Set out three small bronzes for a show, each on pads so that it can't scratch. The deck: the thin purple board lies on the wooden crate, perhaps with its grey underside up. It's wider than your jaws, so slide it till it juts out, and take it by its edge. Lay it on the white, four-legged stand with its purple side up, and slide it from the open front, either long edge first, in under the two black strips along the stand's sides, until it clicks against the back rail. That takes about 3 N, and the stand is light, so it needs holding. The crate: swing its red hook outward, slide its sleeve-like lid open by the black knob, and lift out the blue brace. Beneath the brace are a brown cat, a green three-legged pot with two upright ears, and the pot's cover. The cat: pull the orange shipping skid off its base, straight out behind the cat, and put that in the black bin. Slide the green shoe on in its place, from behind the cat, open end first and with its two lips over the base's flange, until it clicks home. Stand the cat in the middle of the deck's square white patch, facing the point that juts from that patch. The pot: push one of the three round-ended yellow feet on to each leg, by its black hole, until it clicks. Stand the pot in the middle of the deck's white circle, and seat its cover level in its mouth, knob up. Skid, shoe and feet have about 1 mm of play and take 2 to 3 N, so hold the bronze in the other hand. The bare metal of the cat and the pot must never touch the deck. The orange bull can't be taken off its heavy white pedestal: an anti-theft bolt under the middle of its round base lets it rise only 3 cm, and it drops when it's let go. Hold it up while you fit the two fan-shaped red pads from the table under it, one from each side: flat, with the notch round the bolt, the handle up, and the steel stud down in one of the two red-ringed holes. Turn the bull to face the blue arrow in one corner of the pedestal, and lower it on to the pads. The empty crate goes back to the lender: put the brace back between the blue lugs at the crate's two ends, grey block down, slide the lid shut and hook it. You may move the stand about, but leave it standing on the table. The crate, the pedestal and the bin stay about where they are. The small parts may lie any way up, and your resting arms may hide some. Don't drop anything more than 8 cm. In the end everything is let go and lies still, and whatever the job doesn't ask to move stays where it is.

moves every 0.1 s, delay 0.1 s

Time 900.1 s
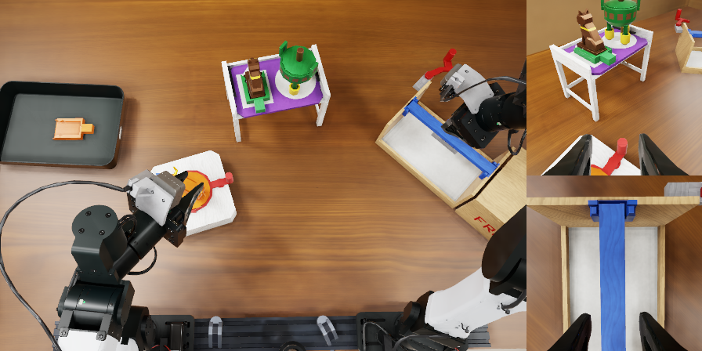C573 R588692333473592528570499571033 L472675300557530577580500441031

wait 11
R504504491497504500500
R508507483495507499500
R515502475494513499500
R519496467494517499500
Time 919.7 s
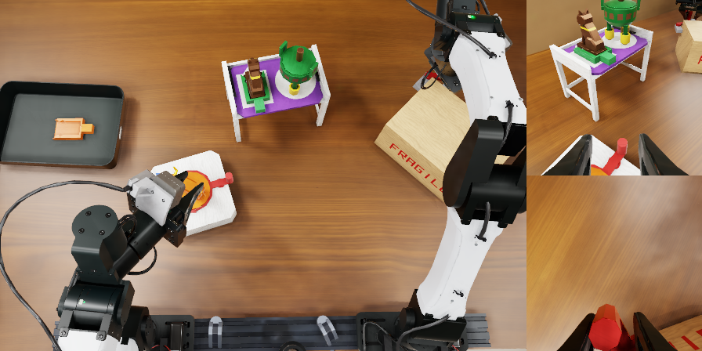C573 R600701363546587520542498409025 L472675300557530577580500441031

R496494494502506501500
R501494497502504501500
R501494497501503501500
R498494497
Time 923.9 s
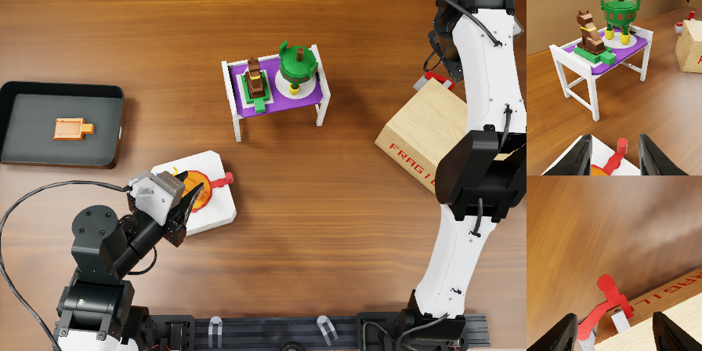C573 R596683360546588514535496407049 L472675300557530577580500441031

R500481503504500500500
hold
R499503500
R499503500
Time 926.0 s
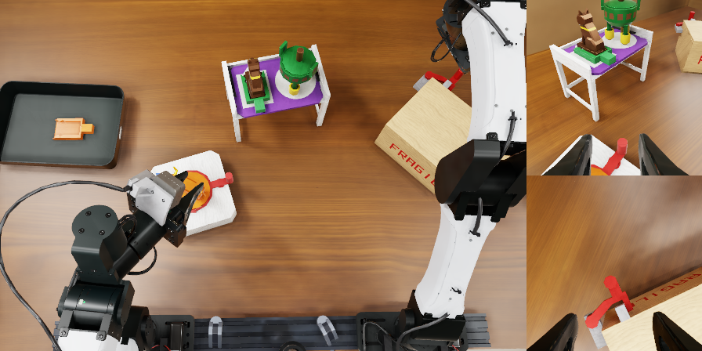C573 R596676360546587517535500406049 L472675300557530577580500441031

hold
hold
hold
hold
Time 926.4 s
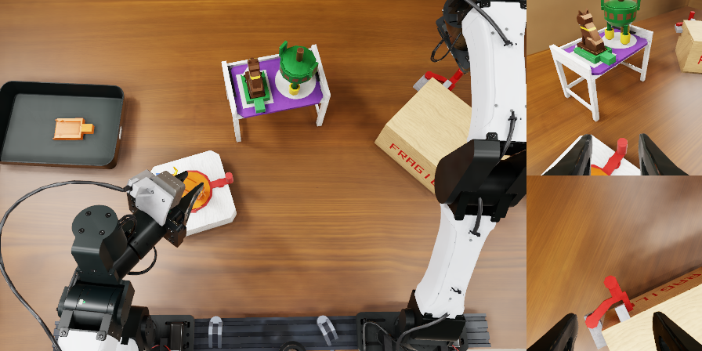C573 R596676360546587517535500406049 L472675300557530577580500441031

hold
hold
hold
hold
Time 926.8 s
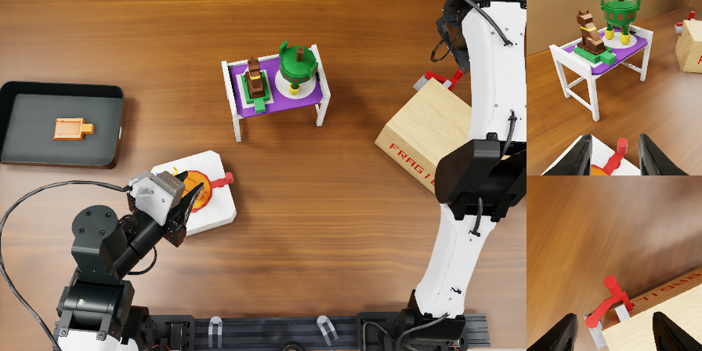C573 R596676360546587517535500406049 L472675300557530577580500441031

done
